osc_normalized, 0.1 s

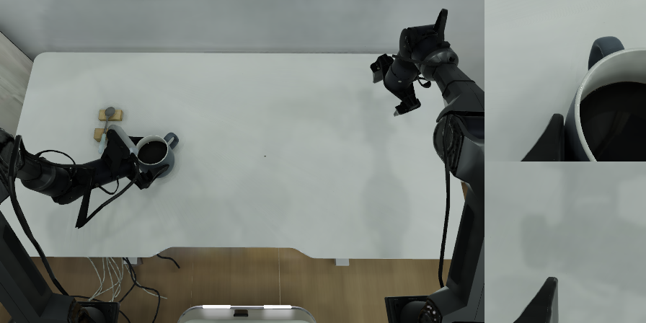R 507 -358 109, 6 -15 -99, -93 -37 0, 96. L 368 233 75, 50 -64 -58, -77 -63 3, 89. Camera 78 16 853, 33 0 -94, -1 -100 0

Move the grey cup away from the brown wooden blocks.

[0.000, 0.000, 0.000, 0.000, 0.000, 0.000, -0.93, 0.002, 0.002, -0.001, 0.000, 0.000, 0.000, 0.04]
